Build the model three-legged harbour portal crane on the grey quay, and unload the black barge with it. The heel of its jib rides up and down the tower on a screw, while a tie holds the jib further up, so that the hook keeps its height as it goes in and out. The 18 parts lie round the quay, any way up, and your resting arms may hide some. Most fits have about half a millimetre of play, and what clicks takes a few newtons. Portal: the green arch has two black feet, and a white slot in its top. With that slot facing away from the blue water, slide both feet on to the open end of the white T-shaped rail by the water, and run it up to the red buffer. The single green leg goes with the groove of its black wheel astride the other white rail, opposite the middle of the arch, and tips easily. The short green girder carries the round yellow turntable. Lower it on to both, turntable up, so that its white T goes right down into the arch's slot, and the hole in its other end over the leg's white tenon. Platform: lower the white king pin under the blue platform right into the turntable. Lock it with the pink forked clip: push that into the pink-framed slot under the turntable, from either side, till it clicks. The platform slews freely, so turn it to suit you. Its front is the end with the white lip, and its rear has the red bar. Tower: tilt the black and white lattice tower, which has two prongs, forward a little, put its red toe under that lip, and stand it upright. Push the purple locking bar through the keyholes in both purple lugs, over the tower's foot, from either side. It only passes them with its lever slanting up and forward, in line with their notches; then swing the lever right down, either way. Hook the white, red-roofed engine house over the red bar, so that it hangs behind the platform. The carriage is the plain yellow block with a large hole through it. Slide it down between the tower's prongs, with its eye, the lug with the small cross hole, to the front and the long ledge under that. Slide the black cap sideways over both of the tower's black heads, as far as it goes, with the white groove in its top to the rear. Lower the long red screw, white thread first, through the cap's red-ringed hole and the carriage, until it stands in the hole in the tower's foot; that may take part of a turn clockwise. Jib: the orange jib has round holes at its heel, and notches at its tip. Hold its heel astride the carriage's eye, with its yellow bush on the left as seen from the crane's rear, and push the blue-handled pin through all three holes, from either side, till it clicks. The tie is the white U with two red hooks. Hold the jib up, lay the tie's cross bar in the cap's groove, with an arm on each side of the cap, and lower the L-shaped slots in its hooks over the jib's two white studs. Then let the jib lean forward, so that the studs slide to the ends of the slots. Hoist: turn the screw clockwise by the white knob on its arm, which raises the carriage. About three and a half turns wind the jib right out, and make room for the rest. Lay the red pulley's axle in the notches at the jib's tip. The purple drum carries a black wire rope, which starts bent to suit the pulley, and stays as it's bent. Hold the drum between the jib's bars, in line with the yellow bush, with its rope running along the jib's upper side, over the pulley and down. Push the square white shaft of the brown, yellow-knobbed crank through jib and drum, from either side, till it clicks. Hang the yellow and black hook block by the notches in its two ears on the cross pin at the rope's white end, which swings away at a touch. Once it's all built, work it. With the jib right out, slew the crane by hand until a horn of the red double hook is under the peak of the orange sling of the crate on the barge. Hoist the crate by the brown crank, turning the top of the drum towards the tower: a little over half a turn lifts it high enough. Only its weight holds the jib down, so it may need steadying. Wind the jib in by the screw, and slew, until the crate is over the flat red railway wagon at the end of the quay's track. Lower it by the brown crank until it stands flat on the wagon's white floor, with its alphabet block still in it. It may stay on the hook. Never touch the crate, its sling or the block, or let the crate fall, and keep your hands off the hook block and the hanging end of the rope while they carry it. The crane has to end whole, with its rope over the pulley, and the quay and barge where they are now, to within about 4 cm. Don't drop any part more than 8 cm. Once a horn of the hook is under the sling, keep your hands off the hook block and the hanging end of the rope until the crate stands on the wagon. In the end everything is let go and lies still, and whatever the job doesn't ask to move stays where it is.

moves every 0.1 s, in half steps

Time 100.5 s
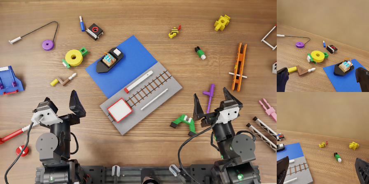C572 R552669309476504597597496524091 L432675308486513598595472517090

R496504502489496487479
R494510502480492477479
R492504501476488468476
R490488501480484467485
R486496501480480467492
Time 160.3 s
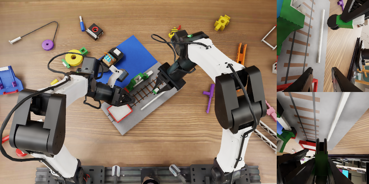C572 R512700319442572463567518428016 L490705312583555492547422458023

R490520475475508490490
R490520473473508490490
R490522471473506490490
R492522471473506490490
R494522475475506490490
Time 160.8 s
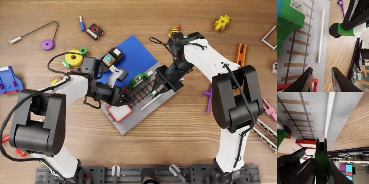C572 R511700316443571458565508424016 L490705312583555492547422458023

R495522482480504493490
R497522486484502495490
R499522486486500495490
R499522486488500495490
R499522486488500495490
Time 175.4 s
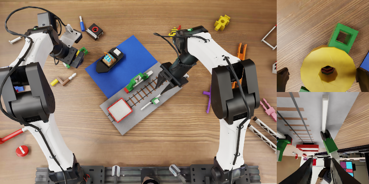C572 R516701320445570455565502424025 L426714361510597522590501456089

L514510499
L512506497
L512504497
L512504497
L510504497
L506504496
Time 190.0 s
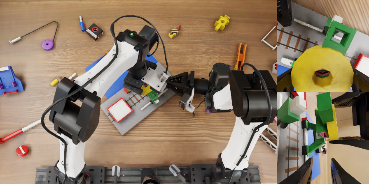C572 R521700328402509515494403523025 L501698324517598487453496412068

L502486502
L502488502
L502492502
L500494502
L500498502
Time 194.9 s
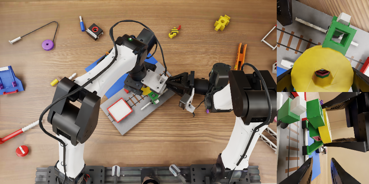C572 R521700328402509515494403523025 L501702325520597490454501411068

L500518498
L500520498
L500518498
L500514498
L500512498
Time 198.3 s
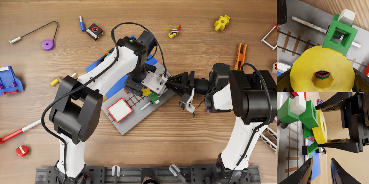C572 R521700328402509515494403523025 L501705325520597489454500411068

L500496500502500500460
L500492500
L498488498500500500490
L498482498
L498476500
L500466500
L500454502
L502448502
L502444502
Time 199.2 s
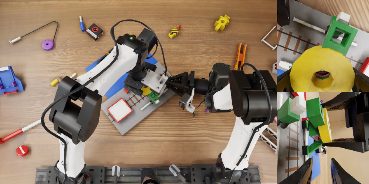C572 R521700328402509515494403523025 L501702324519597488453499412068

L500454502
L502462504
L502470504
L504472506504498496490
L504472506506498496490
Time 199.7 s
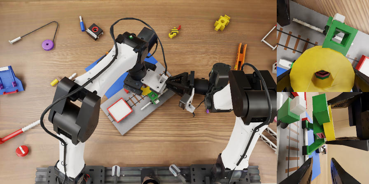C572 R521700328402509515494403523025 L501700324519597487453497412068

L506472506506498496490
L505474508506498496490
L504480506
L502490502
hold
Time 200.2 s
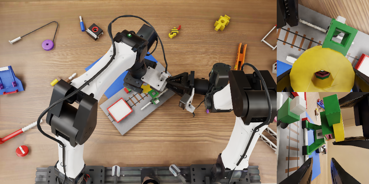C572 R521700328402509515494403523025 L501696325520597490454501411068

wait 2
L482496495
L463490491
L449486482
L437492478
L438500474494502504490
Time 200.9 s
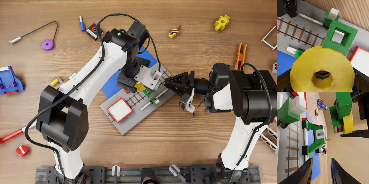C572 R521700328402509515494403523025 L495691324522597493456503410068

L440504470492504503490
R496502504486502499500 L458510475494504504490
R489502509470504500500 L475514482494506502490
R487496517460508501500 L487518485494506502490
R486492523456510501500 L489522485494504502490
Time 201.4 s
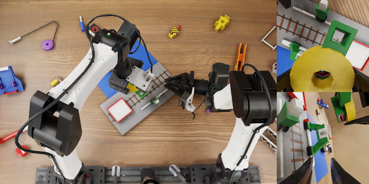C572 R521701328402512516495408539025 L490689322521597493455503411068

R486492525450510500500 L489522485492502501490
R482492525450510500500 L489522485492502501490
R482490525454510501500 L493516489
R482490523452510501500 L496510494
R482490521450512500500 L500506496
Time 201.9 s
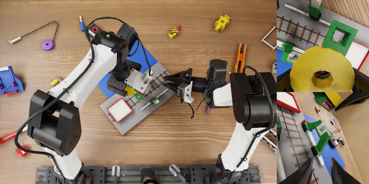C572 R520701331403517518499427569025 L488691321520597490454500411068

R482488523452512501500 L502504498
R482488521452512501500 L502504498
R482490521452512501500 L500504498
R482490521452512501500
R482488521452514501500
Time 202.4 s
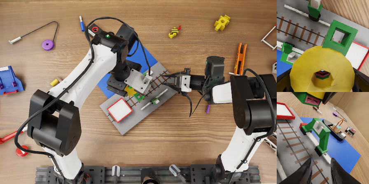C572 R518702333405524518506455589025 L488692320521597489454500411068

R483488519454514501500
R483486517454514501500
R483486517452514501504
R483486515452516501500
R483484515454516501500
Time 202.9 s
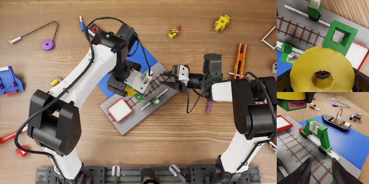C572 R517702334406530518515488598028 L488692320521597489454500411068

R483486515454516501500
R483486515454516501500
R483484513454516499500
R483484511454518499500
R483482513458518499500
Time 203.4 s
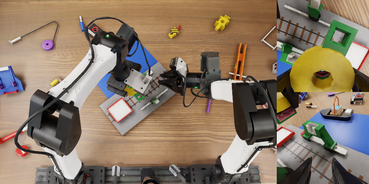C572 R516702333409537516526521594028 L488692320521597489454500411068

R485482511456518499500
R485482509456520499500
R485480509458520499500
R483480509456520497500
R485480507456520497500
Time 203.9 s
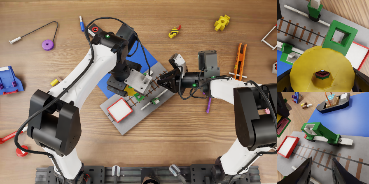C572 R516702332412544514538550578028 L488692320521597489454500411068

R485480507458522497500
R487478507460522497500
R486480505458522497500
R488478505460522495500
R488478503460524495500
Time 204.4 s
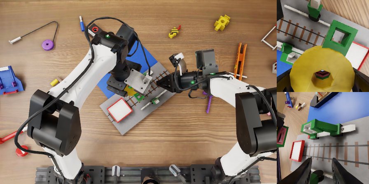C572 R515702329415552511549570551028 L488692320521597489454500411068

R488476503460524495500
R488476501460524493500
R490476499460526493500
R490476499462526493500
R492478497463528491500
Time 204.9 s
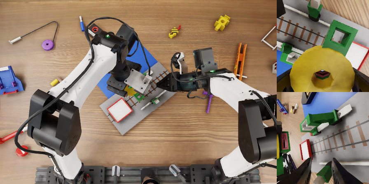C572 R516700325420559507559579518028 L488692320521597489454500411068

R492478497463528491500
R492480495465528491500
R494482498465528489500
R494484494465528489505
R494486496465530489505
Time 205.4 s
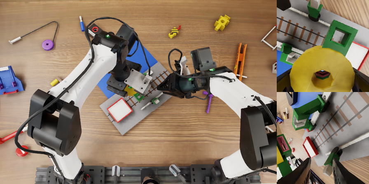C572 R517700320425566502565574484031 L488692320521597489454500411068

R494488494465530489500
R494490494465530487500
R496494494465530487500
R496496494467530486500
R498496494471530486500
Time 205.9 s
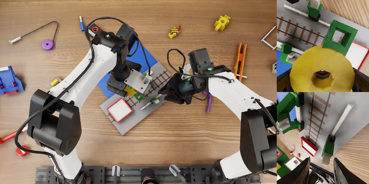C572 R518701315431572496565559452032 L488692320521597489454500411068

R498494496475528486500
R498492498479524488500
R496494498481520489500
R496492500483520489500
R496492500485520489500
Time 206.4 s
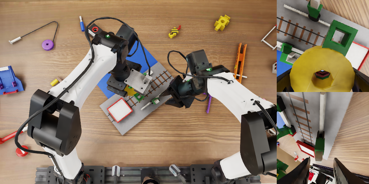C572 R520702312436577493560544433032 L488692320521597489454500411068

R496492502489516491500
R493490508496510494500
R491490509
R491488509
R491488509
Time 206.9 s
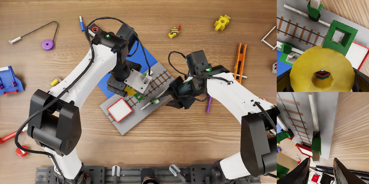C572 R520702311438578493557539427032 L488692320521597489454500411068

R491488509
R491490509
R495494508
R498498504
hold
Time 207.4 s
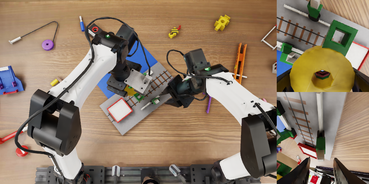C572 R519701312438579494558540429032 L488692320521597489454500411068

hold
hold
R488514501
R480526503502498500500
R480530501
R486540493
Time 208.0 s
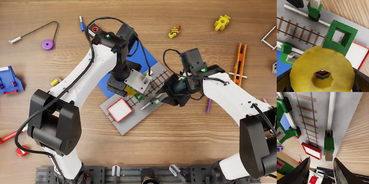C572 R515700314437578497558544431032 L488692320521597489454500411068

R491548489492502495500
R493550485490502495500
R497550482490502493500
R499548482490502495500
R497546482490502495500
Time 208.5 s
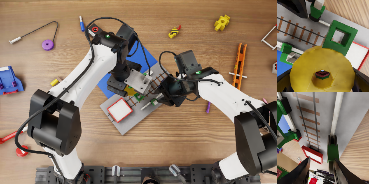C572 R512703315438578499558545432032 L488692320521597489454500411068

R497548480488502495500
R500548478488500495500
R505542480488500495500
R507536482490500495500
R507534484490500495500
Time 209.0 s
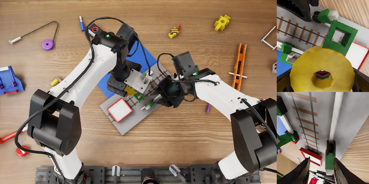C572 R511706314438578498558544431032 L488692320521597489454500411068

R507532484490500495500
R507532484492500495500
R507524486494500498500
R505514490
R500506496
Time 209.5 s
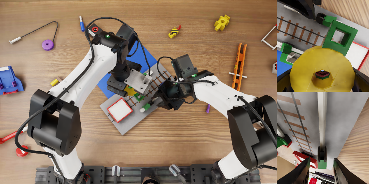C572 R512709312439579495559540430032 L488692320521597489454500411068

hold
hold
hold
hold
R500500500500500500467
R500500500500500500467
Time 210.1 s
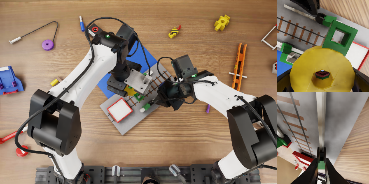C572 R512709312439579495559540430005 L488692320521597489454500411068

R500500500500500500490
hold
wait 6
L490490523
L483482549500500502490
L477472575
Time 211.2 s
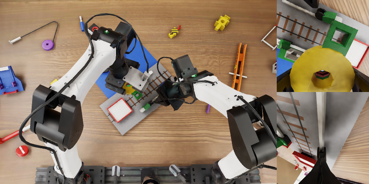C572 R512709312439579495559540430000 L486692323519597486455496411068

L478462587506502500490
R516482501 L488468561508504501490
R532464502500498498500 L497480538510504499490
R528468500511486491514 L501486516508504501490
R517470513529474488506 L503486512506504500490
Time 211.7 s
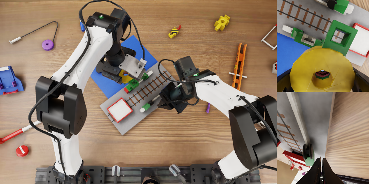C572 R516710308443582489562534430006 L483690331519597486455496411068

R509476517539464483500 L503486512506502500490
R509484513540460479500 L503486512
R509486511538456477506 L501488508
R513486513538456477506 L502492504
R513484515538456477506 L502496500
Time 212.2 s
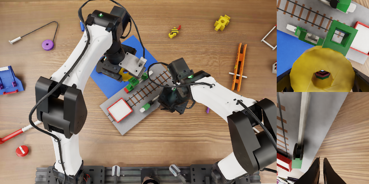C572 R518712306458590490582533453007 L484688333519597488454498411068

R513482513536456476500
R515480513534454476505
R515478517534454476500
R515476519534454478500
R515474519532454478500
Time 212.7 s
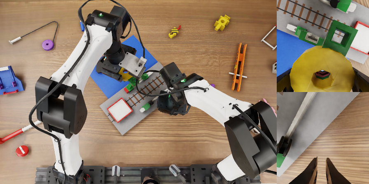C572 R520713304475596492596524483012 L483688333519598489454498411068

R515474519530454476505
R515472519530452476505
R515470521530452476505
R515470521528452476500
R514466523528452478500
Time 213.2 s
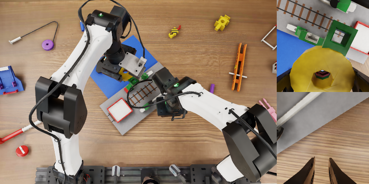C572 R523713303492600498599508514019 L483688333519598489454498411068

R514464525526452478500
R512460525524452476500
R508460525524452476500
R504460526522452475500
R506460526520452475500
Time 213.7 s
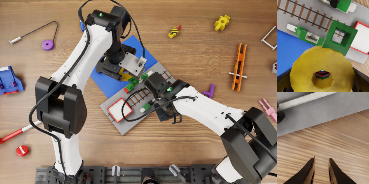C572 R525711303508600505590491542019 L483688333519598489454498411068

R504460528520452475500
R502464526520450475500
R498466524518450475500
R498466522516450475500
R494466524516452475505
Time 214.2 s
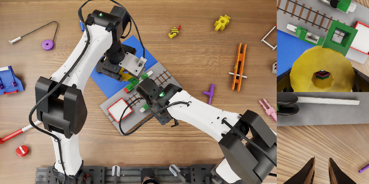C572 R525708304519597516570475566021 L483688333519598489454498411068

R492470524516452475505
R488472523514450475500
R488474523514450475500
R484476523512450475500
R484476523512450473500
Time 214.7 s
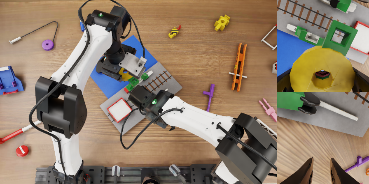C572 R522706305526592528542463583024 L483688333519598489454498411068

R480478523512450473505
R476478522512450475505
R470478524512450477500
R468478524510450477500
R466478522510450475500
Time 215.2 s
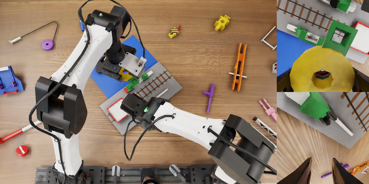C572 R518706305529587539508457590028 L483688333519598489454498411068

R465478520510452475500
R461478519510452473505
R461478517510452473505
R459476515512452473500
R459476513512452473500
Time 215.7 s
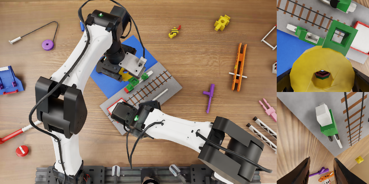C572 R511706305529582550473457586033 L483688333519598489454498411068

R461476513512456473500
R465476514510462475500
R469476514510468479500
R475478514509478487500
R477480514509480489500
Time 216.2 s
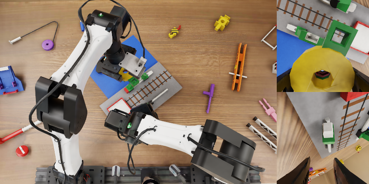C572 R507705304528577558450460577033 L483688333519598489454498411068

R475480512509480489500
R473480510509478487500
R471478508509478487500
R477480510509484491500
R481480513508490495500
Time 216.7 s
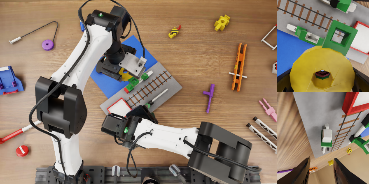C572 R504705303526574562439463570033 L483688333519598489454498411068

R487482515508494497500
R487482513506496498500
R487482513506498500500
R487482513506498500500
R491486509
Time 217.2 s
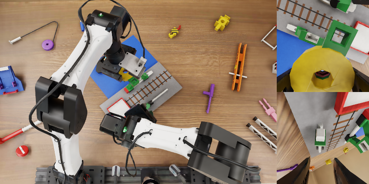C572 R502703304525573564437462568033 L483688333519598489454498411068

R498492506
R500496502
hold
hold
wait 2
R502516504
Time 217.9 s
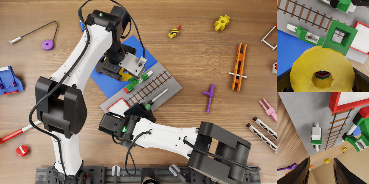C572 R502702305525572565437461567033 L483688333519598489454498411068

R501528508
R507534509498502498500
R514534507
R518532505496504496500
R522530508
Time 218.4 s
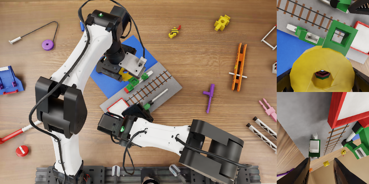C572 R500706306524572565437461567033 L483688333519598489454498411068

R522526506
R524528508
R526534508
R525540510496504496500
R525538510496506498500
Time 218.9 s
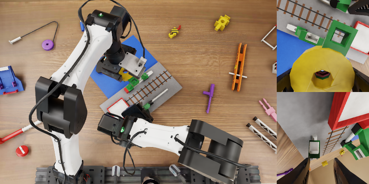C572 R499707306524571567435461565033 L483688333519598489454498411068

R528540508494508498500
R528540508494508500500
R528540508494508500500
R528540508494510500500
R528540508492510499500
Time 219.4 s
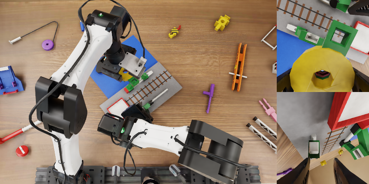C572 R499706306523570568434460563033 L483688333519598489454498411068

R528540508492510499500
R528540508492510499500
R528540508492510499500
R528540508492510499500
R528540508492510499500
R528540508492510499500
R528540508492510499500
R500500500500500500500
hold
hold
R502502502
R502502502
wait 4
R502500494498502500500
R503496486496502498500
R511498485490506497500
R517502485486510499500
R511506489488508501500
R504510494490506505500
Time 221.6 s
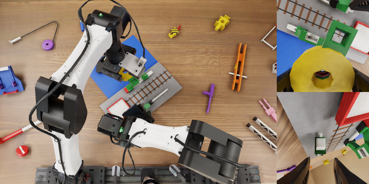C572 R501706305527572564434465567033 L483688333519598489454498411068

R504512500492506503500
R506514502494504502500
R506514504496504502500
R506514506
R505516508
